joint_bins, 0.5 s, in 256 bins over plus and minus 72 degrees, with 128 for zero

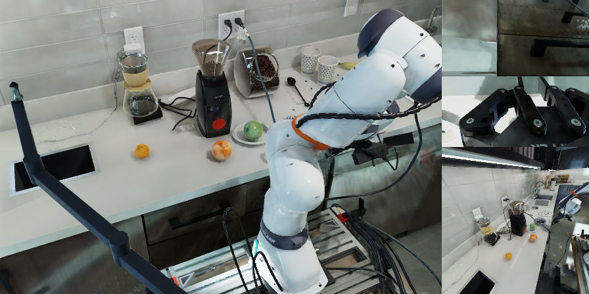R joints -111 34 48 -143 22 171 -95, 301 -390 0, 47 10 -88, -7 99 7, 29. Camera -576 432 966, 71 -31 -64, -41 -91 0

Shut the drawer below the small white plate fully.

107 106 156 122 146 119 117 253
